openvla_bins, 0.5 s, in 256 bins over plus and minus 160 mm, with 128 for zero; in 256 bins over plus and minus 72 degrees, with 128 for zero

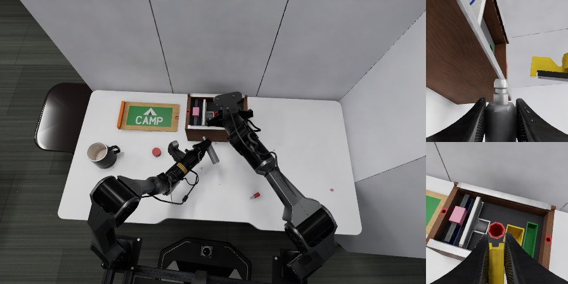R 39 -106 806, -17 -44 88, 97 -22 8, 12. L -24 7 916, 65 -63 43, 25 -36 -90, 25. Camera 996, 0 -38 -93

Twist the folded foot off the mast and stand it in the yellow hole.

140 101 184 125 135 146 0 128 128 128 128 128 128 1
